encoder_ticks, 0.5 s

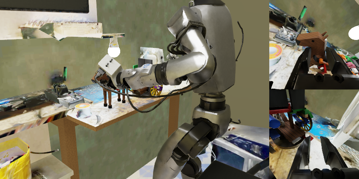R joints -18 -59 70 -18 25 -22 -32, 223 -69 74, 79 56 -24, 60 -78 17, 22. L joints 34 35 22 -25 -73 6 -13, 221 256 114, 98 -14 -17, -2 -83 56, 33. Camera -363 749 302, 64 -71 -29, -74 -67 0
1842,1381,2849,1847,2327,1797,1679,22,2437,2448,2297,1761,1222,2119,1905,33

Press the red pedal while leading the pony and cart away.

1848,1400,2857,1886,2305,1795,1676,23,2437,2448,2297,1761,1222,2119,1905,0
